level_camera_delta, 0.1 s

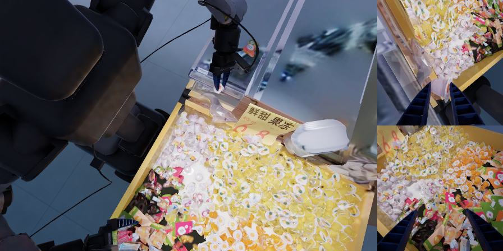R -177 717 -180, 75 65 11, 14 1 -99, 86. L 131 720 383, -3 82 -58, -74 -41 -54, 31. Camera 1081, 0 96 28, 100 0 0

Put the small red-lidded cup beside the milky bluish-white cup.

R500500500500500500501 L496494557509499496469
